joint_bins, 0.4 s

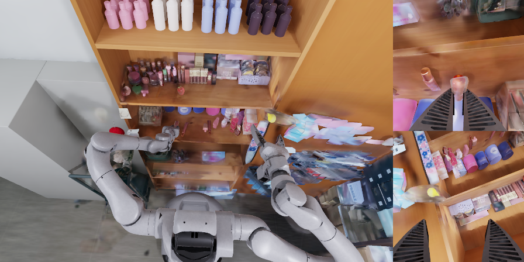R joints -142 -65 134 -157 -4 19 71, 368 -283 491, 93 -3 -36, 15 94 32, 119. L joints -37 45 143 -113 60 13 -40, 659 157 36, 73 -10 -67, 14 99 1, 18. Camera -119 4 1270, 52 1 -85, 4 -100 2

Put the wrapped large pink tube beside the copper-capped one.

128 128 128 128 128 128 128 253 134 123 128 134 130 132 128 28
